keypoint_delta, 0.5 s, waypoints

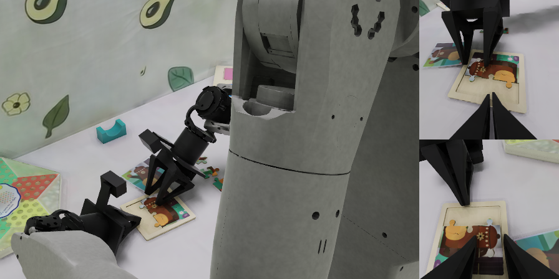R -106 805 879, -58 68 -46, -55 8 83, 36. L -140 806 807, 61 45 65, 73 1 -69, 3. Camera 823, 0 61 80, 100 0 0

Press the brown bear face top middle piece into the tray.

R490495500480503530520497471 L501501499503501497497502503
